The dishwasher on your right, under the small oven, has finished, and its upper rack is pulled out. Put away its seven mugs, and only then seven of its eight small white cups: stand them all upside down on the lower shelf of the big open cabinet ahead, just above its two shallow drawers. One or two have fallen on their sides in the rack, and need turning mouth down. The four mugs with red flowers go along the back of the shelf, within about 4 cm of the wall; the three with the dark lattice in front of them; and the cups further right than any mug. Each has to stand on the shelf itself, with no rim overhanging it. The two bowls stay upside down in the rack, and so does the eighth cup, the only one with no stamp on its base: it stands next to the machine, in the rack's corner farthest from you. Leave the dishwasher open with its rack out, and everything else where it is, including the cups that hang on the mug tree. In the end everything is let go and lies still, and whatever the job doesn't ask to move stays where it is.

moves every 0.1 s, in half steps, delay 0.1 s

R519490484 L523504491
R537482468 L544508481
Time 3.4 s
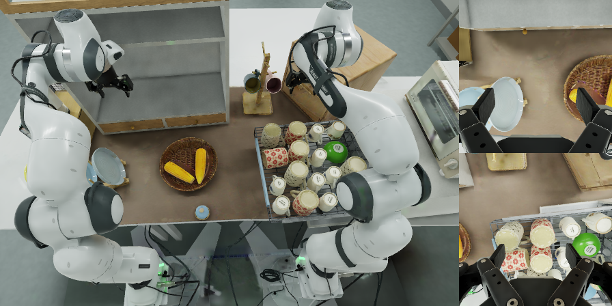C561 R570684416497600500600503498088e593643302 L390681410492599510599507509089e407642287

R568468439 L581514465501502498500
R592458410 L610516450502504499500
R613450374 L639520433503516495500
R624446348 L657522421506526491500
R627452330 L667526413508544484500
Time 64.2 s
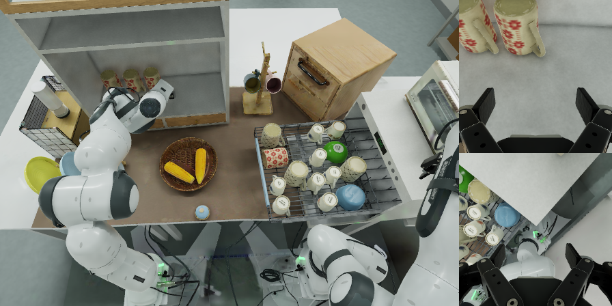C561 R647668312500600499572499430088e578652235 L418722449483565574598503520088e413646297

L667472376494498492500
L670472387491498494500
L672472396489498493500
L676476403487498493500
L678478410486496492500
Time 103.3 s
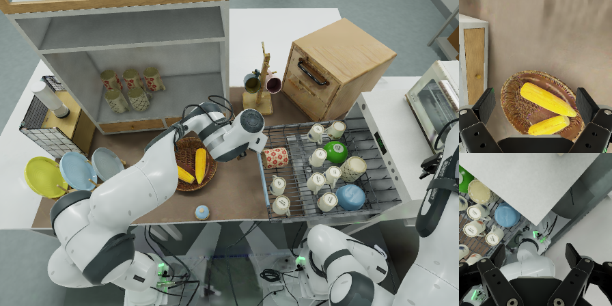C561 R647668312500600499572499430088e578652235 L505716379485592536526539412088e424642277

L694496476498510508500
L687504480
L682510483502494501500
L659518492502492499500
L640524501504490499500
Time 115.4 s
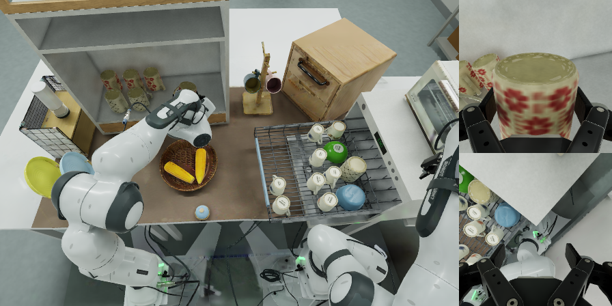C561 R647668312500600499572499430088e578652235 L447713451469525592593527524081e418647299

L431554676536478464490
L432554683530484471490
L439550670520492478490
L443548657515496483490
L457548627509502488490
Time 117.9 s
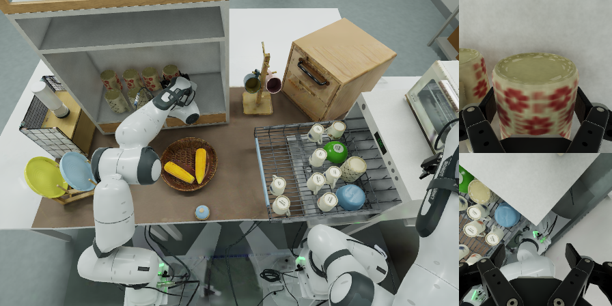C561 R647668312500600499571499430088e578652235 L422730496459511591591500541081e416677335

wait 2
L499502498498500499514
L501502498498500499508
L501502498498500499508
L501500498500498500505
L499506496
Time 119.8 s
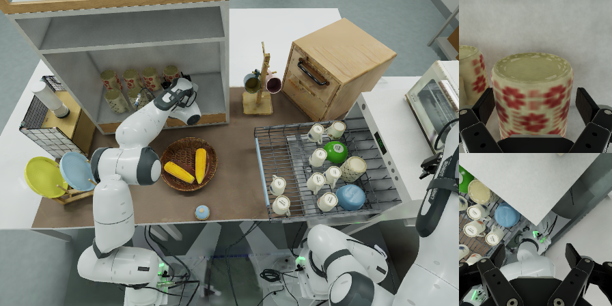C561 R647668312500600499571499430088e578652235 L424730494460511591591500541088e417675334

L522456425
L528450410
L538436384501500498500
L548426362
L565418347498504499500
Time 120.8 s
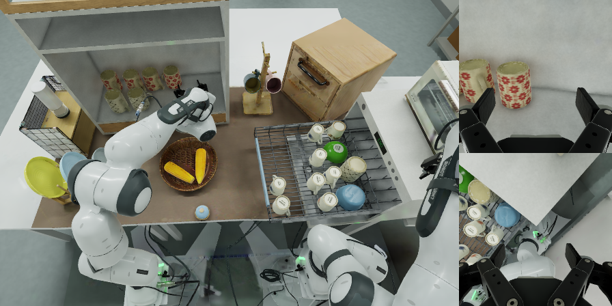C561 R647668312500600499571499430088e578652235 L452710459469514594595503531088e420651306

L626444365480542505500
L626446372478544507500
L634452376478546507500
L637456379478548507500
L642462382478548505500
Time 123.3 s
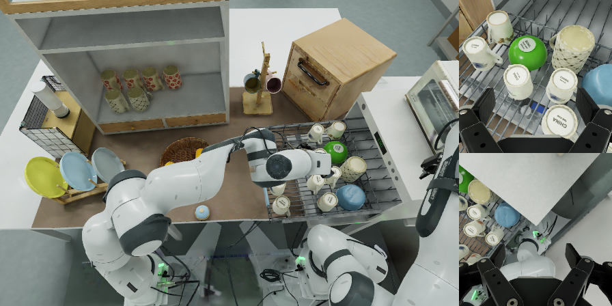C561 R647668312500600499571499430088e578652235 L590708357563566542554502416088e442652292

L662540480502492494500
L637538505502492494500
L618536524502492494500
L580518533504492493500
L553502536504492493500
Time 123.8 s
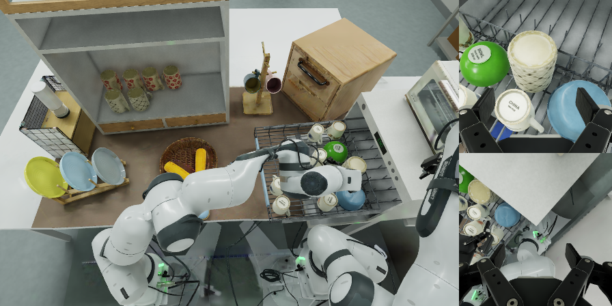C561 R647668312500600499571499430088e578652235 L614719349563567540554501416088e460666297

L529488530506492493500
L518480525505492495500
L511478520505492495500
L511482515503492497500
L508488510503494497500
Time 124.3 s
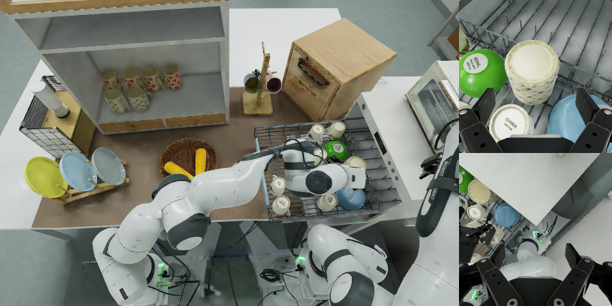C561 R647668312500600499571499430088e578652235 L618719352563565542555501416088e464671298

L507496506
L503502505
L501504502
hold
hold
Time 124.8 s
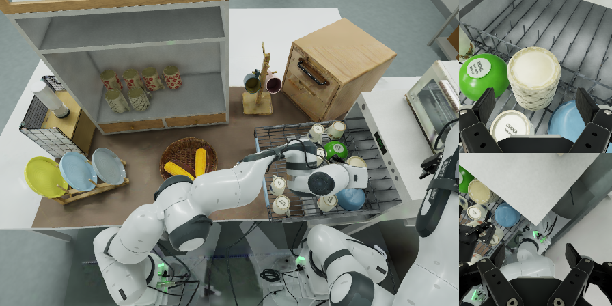C561 R647668312500600499571499430088e578652235 L619718353563564544557501418088e466672298

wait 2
L505504505
L510512511
L518520517
L524526521
L529530522
L533530523
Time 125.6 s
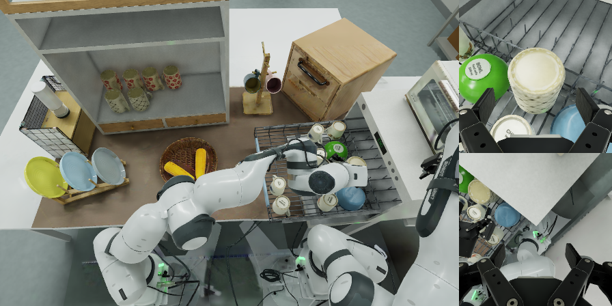C561 R647668312500600499571499430088e578652235 L621720355563564544558500418088e468675299

L535528524
L537526524
L538526522
L536524520
L533522517
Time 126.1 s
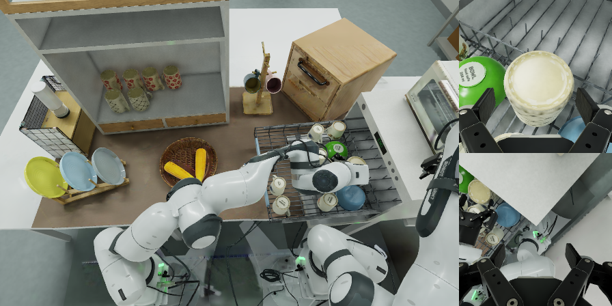C561 R647668312500600499571499430088e578652235 L625726359563564545558500419088e472684301

L531520516
L524514512
L520510509
L515506504
L510502501498506501500
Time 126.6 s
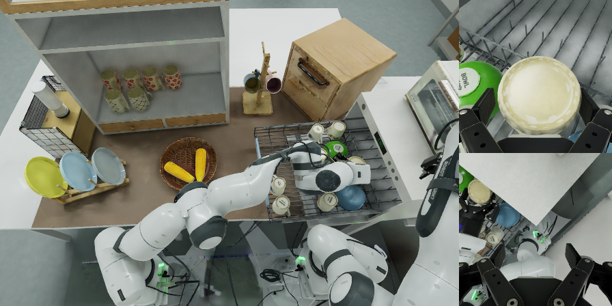C561 R647668312500600499571499430088e578652235 L629729362563563546558501419088e476692301

L507500498498506501500
L505500497497506503500
L503500497497506503500
L503502495497506503500
L503502495
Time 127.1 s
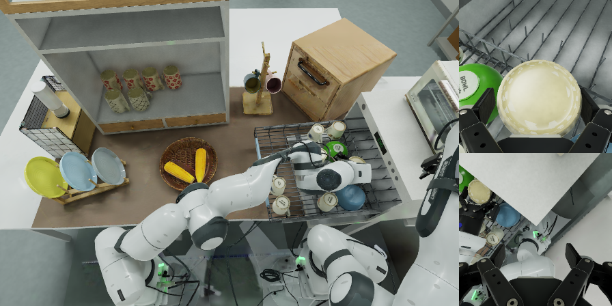C561 R647668312500600499571499430088e578652235 L630729362563563545558501418088e477694301

L503504497
L501502498
hold
hold
hold
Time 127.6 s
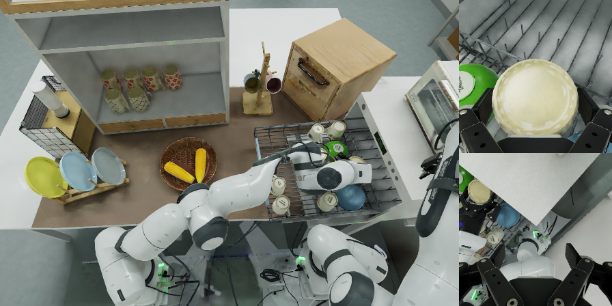C561 R647668312500600499571499430088e578652235 L631730362563564544556501417088e478695301

hold
L498500501500498500460
L498500501500498500460
L498500501500498500460
L498500501500500500460
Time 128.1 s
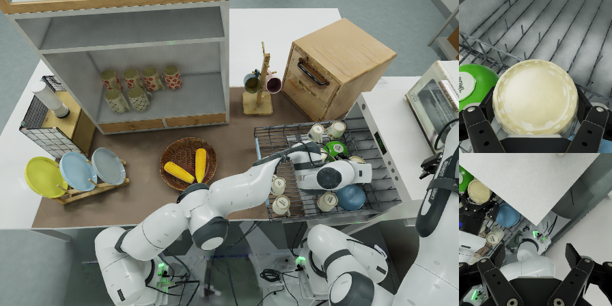C561 R647668312500600499571499430088e578652235 L631729362563564544556501417080e477695301

L498500501500500500460
L498500501500500500460
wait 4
L498490501
L498482499
L498468499
L501454498
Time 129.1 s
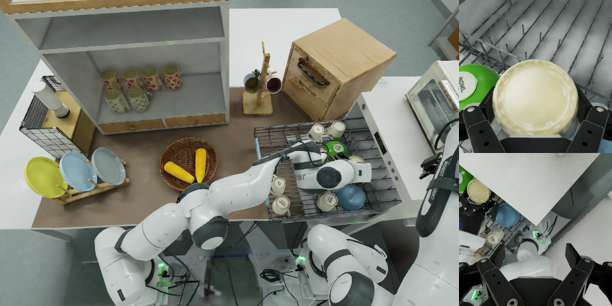C561 R647668312500600499571499430088e578652235 L630729362563564544556501417080e477695301

L501438496
L503424495
L503436495
L503452495
L504468493
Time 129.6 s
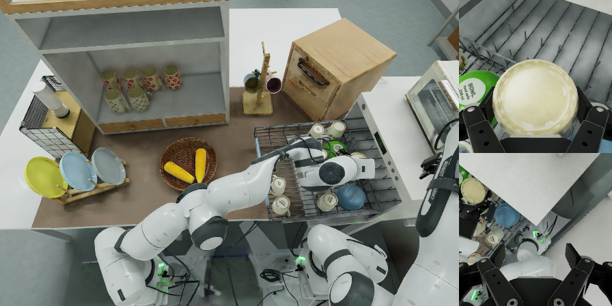C561 R647668312500600499571499430088e578652235 L630723363562565544557501418080e477694301

L506478491
L506480491
L506480491
L506480493
L503486495
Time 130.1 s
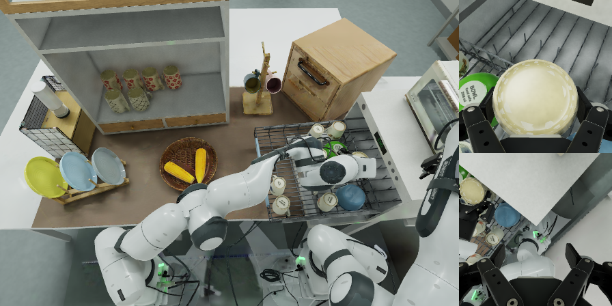C561 R647668312500600499571499430088e578652235 L630721362563565543556501417080e477694301

L502492499
hold
hold
hold
hold
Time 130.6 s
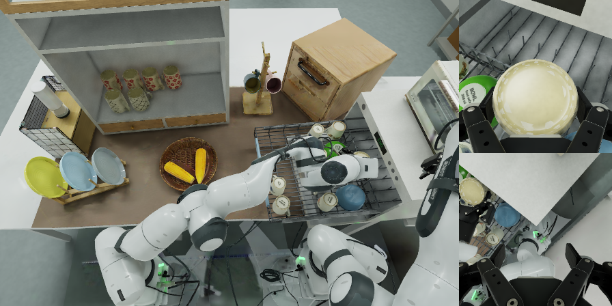C561 R647668312500600499571499430088e578652235 L630719362563564543556501417080e478694300

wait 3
L499482502
L498462501
L488442505
L480430505
L461434508498498499490
L441442514
L408458521497496503490
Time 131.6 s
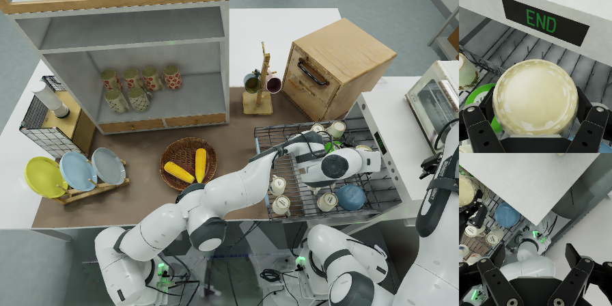C561 R647668312500600499571499430088e578652235 L628709364564563545557501418080e475690300

L379470527
L345484532498492501490
L315494535496488501490
L291508532495482503490
L274526526495478505490
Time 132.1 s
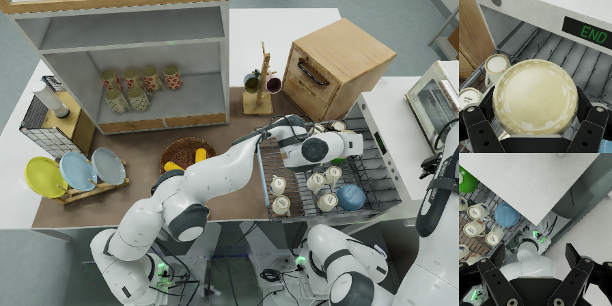C561 R647668312500600499571499430088e578652235 L610700376563561548560501420080e461671303

L267538520493474504490
L267536520493472502490
L269530523494468500490
L270522525496466499490
L277520525497466497490
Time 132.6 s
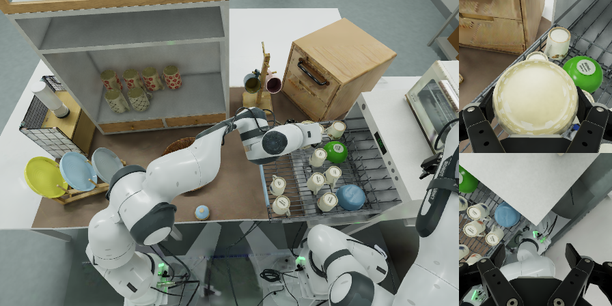C561 R647668312500600499571499430088e578652235 L574703389552564556572502431080e440653296

L281518524497468497490
L287518525499468498490
L291518526499468496490
L295518527499468496490
L298520530500470494490
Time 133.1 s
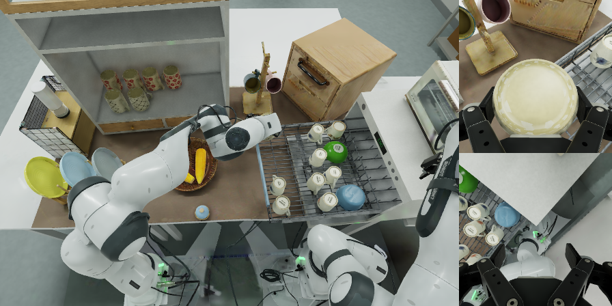C561 R647668312500600499571499430088e578652235 L536705401538565565585502448080e426644286

L302520531502470494490
L306520532502470494490
L310520531502470494490
L316518533502470494490
L319518536502470494490
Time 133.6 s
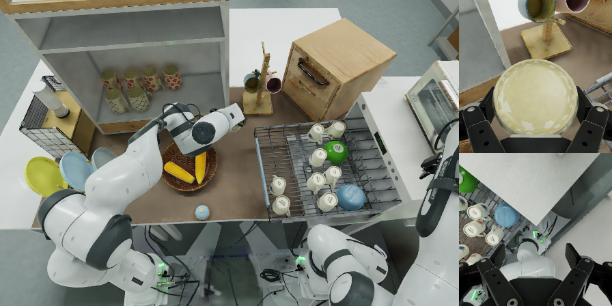C561 R647668312500600499571499430088e578652235 L499709414524566571594502467080e418641279

L321518536503472495490
L324520541503472495490
L327522544503472495490
L331522547502474494490
L337524553502478494490
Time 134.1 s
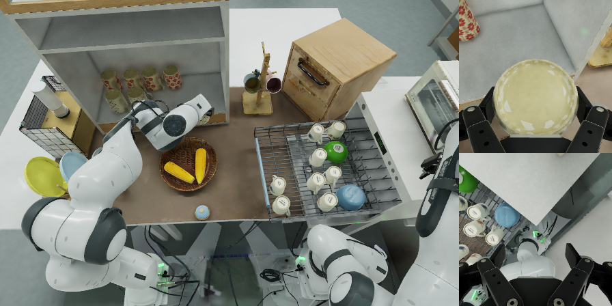C561 R647668312500600499571499430088e578652235 L462712426509566575599502487080e413641279

L345530565503482497490
L348534574503488497490
L367538589503492497490
L383536600503496497490
L414536608
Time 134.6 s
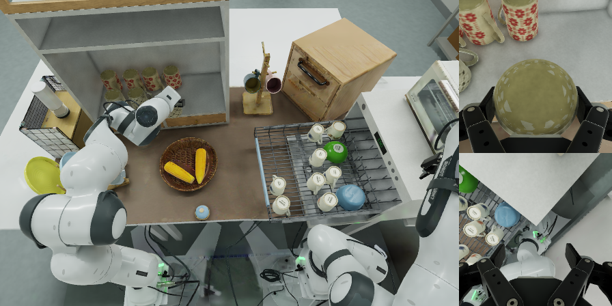C561 R647668312500600499571499430088e578652235 L430716439499566575600501501080e411642286

L438536612
L462536606
L477534597504504499490
L487532575504502499490
L493530558507502498490
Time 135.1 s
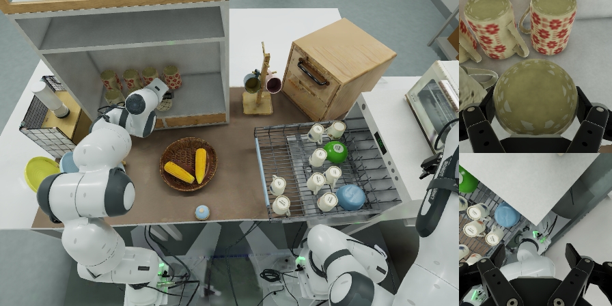C561 R647668312500600499571499430088e578652235 L416724456498567574600501501080e410647302

L501526537507502498490
L505522522507502498490
L507512512
L506502508
L505498503
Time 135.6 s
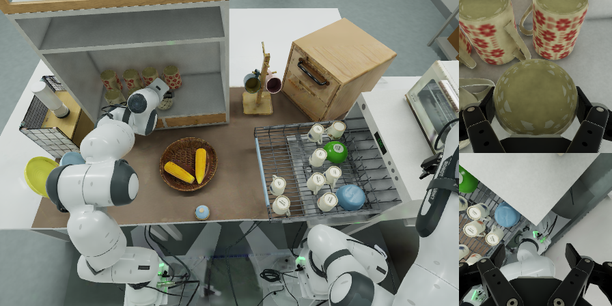C561 R647668312500600499571499430088e578652235 L415729461499566575600501501080e410651309

L503496503
L504498501
L504498501
L504498501
hold
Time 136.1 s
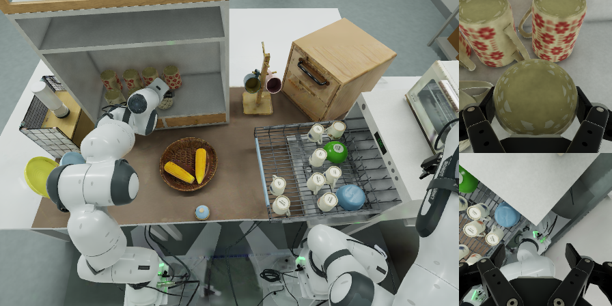C561 R647668312500600499571499430088e578652235 L415729462499565576600500501080e410651309

hold
hold
L501502496
L501502496
L501502496
L501502496498500499514
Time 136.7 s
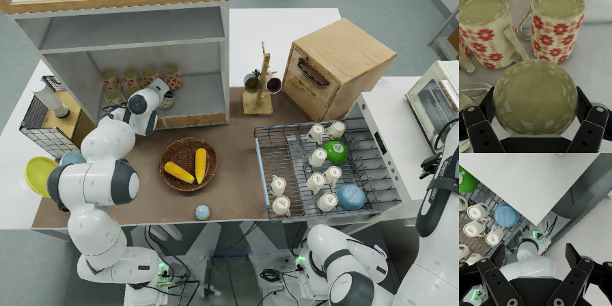C561 R647668312500600499571499430088e578652235 L416729462499564577600500501080e410651310

L501500496498500499509
L501500496498500499509
L499500496498500499505
L499504496
L499506496
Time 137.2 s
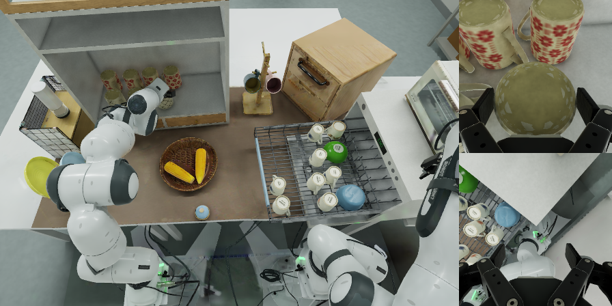C561 R647668312500600499571499430088e578652235 L416728462500564577600500501089e410651309

L499506496
L499506496
L499506496
L499506496
L499506496
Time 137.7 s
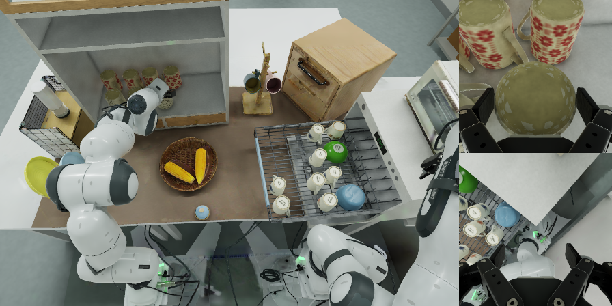C561 R647668312500600499571499430088e578652235 L416728462500564577600499501089e410651309

L499502487
L499498479
L499492471
L499488463
L501484457
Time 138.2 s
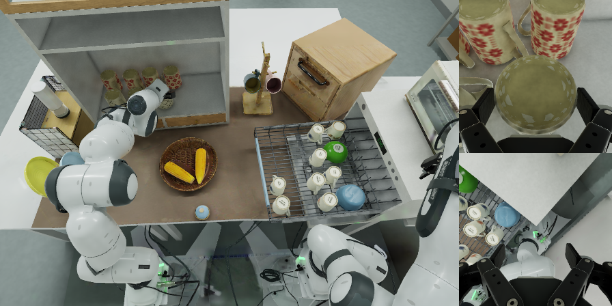C561 R647668312500600499571499430088e578652235 L416729460500565576600500501089e410650308

L500484451
L501480432
L503478418502502501500
L508472397502504499500
L516466382504506499500
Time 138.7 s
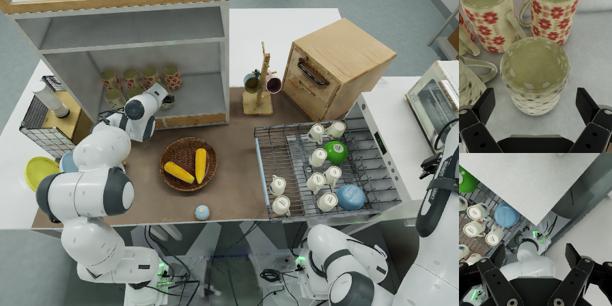C561 R647668312500600499571499430088e578652235 L416727451500566575600500500089e410647300

L534462385504508499500
L545460392504510499500
L573452401504514499500
L599448406504518499500
L627442407502526499500
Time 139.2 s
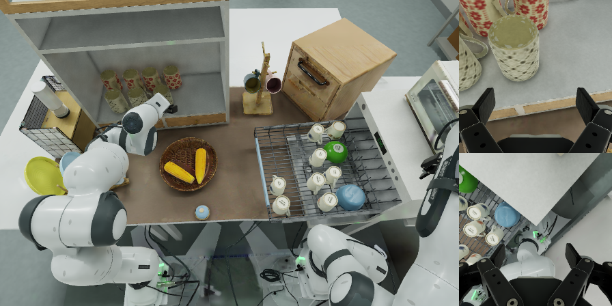C561 R647668312500600499571499430088e578652235 L425720433505565575600501493089e411641282

L646438408502530499500
L660436409501536498500
L663438412501538498500
L662444416501540498500
L664452419501540498500
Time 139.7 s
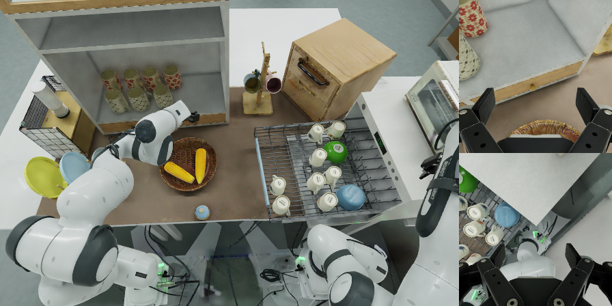C561 R647668312500600499571499430088e578652235 L456710417521565573596501472089e410640267

L667462423501540498500
L670468426501540498500
L673474431501540498500
L678478437499540498500
L681484442499540498500
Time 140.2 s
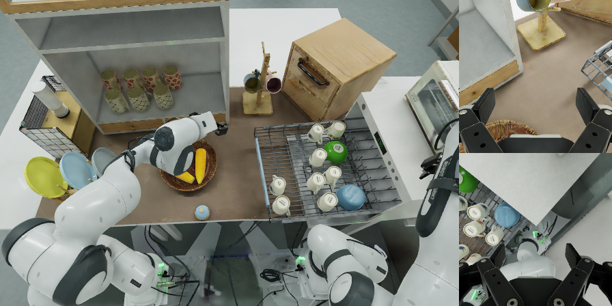C561 R647668312500600499571499430088e578652235 L489704400539565565585502448089e408640263

L685492447499540498500
L688506452501542498500
L692514455501542498500
L694524460501540498500
L696528462501536498500
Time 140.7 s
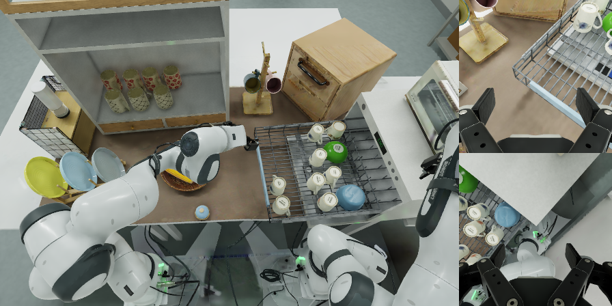C561 R647668312500600499571499430088e578652235 L522705383556565552568501426089e412640269

L697534466503532497500
L698538469503526497500
L701544476503520497500
L702550478505514497500
L692554492505506495500
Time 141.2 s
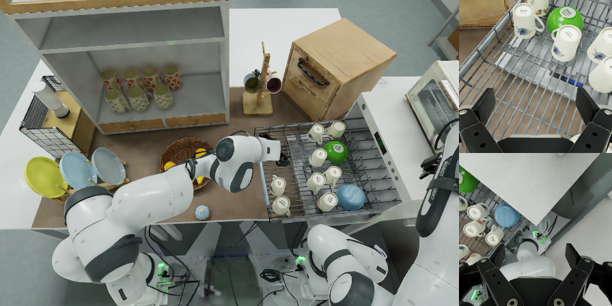C561 R647668312500600499571499430088e578652235 L556712370564566538551500414089e428643279

L681558502503500495500
L652554519504496493500
L630550534504496493500
L589530538506494493500
L559512536506494493500
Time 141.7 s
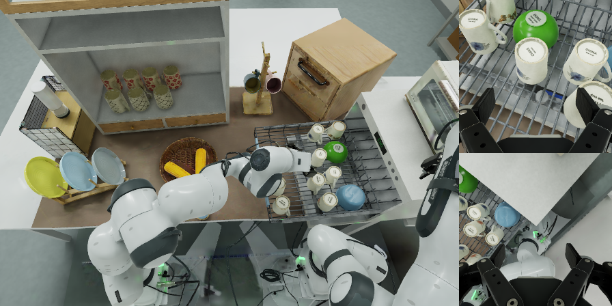C561 R647668312500600499571499430088e578652235 L581724366566567535547500412089e447652286

L536498528506494493500
L526490521504496493500
L520488518503496495500
L519492515503496495500
L515498514503496497500
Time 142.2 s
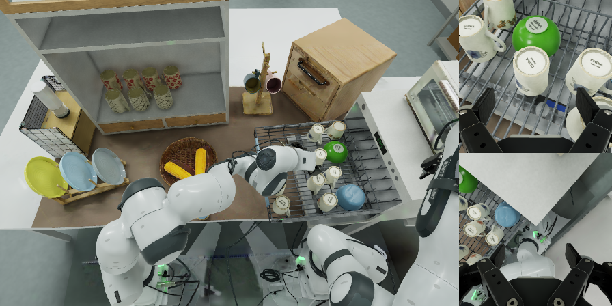C561 R647668312500600499571499430088e578652235 L586725368566566537548500412089e451655288

L513502507
L507504504
L504502501
hold
L498496501
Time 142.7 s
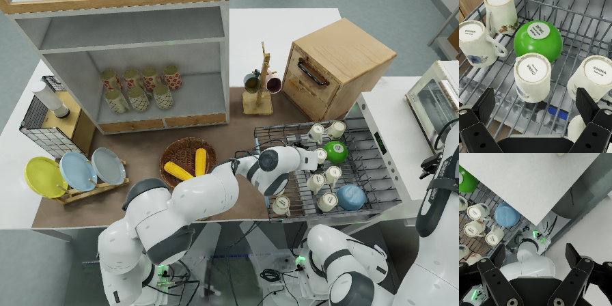C561 R647668312500600499571499430088e578652235 L588725370566564538549501413089e453657288

L496496501
L496498499
L497500497
L497500497
L497500497
L497500497
L497500497
L503508503500500500488
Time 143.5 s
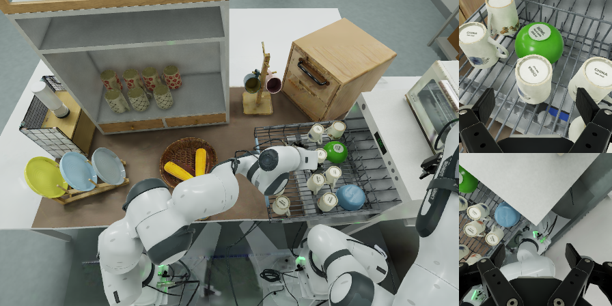C561 R647668312500600499571499430088e578652235 L588724370566564539549501413089e453657288

L508514508500500500488
L517522515500500500489
L526528521
L535532526
L540532529
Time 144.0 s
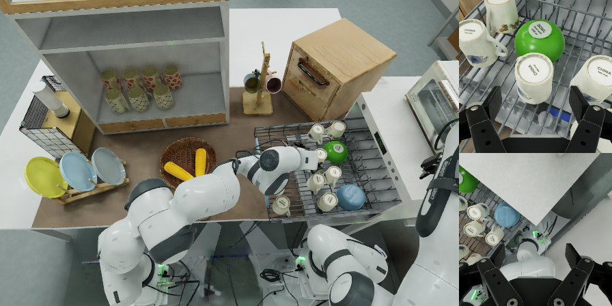C561 R647668312500600499571499430088e578652235 L589727371566564539550501413077e455658289

L542532530
L544532528
L541528525
L540526523
L532520519
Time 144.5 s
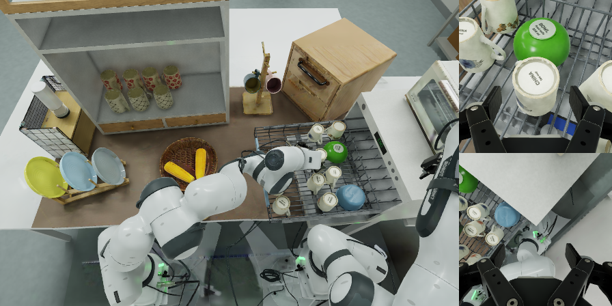C561 R647668312500600499571499430088e578652235 L594732374566564539550502413077e460663291

L527514517
L519510513
L516506510
L513504507
L511504505
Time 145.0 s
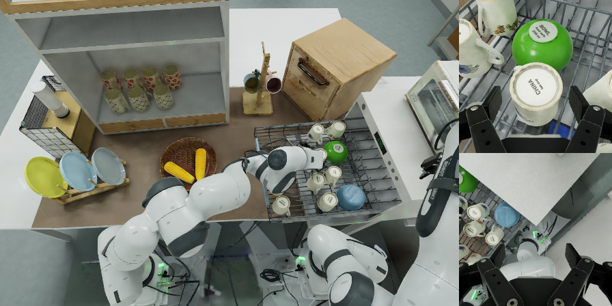C561 R647668312500600499571499430088e578652235 L596734376566564539550502413077e463666293

L509504504
L507504504
L507506506
L505504505
L503504503
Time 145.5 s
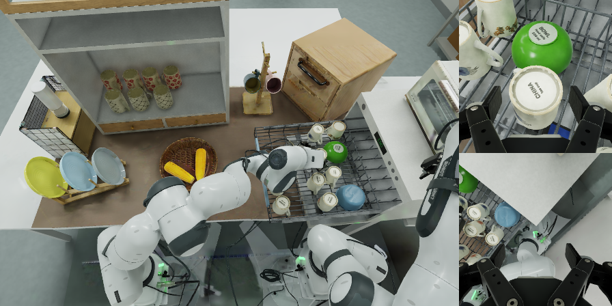C561 R647668312500600499571499430088e578652235 L597734377567564539550501413077e463667294

hold
hold
hold
hold
hold
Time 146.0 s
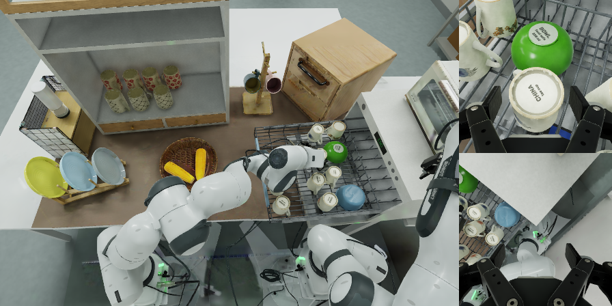C561 R647668312500600499571499430088e578652235 L598735377567564539550501413077e463668294

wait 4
L497498497500502500460
L497498497500502500460
L496498499500502500460
L496498499500502500460
L496498499500500500460
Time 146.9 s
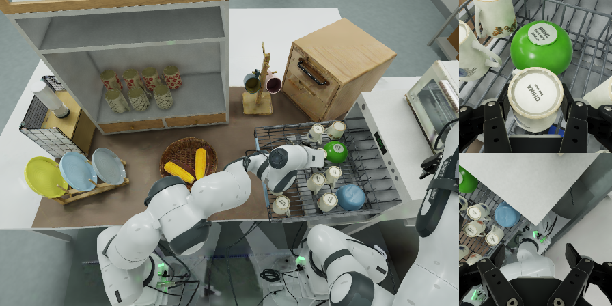C561 R647668312500600499571499430088e578652235 L598735377567564538549500413055e463668295

L496498499500500500460
L496498499500500500460
hold
hold
hold
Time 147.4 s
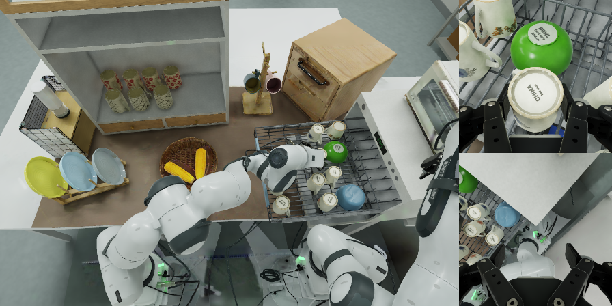C561 R647668312500600499571499430088e578652235 L598735377567564538549501413055e463667295

hold
L497490497
L499480498
L499468498
L499460498
L498452499
L498448501
L499462502
